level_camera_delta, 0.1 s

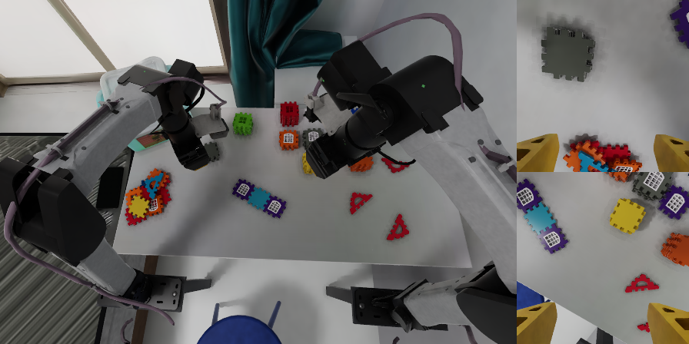R 126 473 218, -11 98 17, 85 0 52, 59. L -185 599 292, 3 100 -2, 46 -4 -89, 61. Camera 719, -4 93 36, 100 4 0

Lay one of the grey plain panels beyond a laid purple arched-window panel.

R576461490507523505501 L510535528502519505499
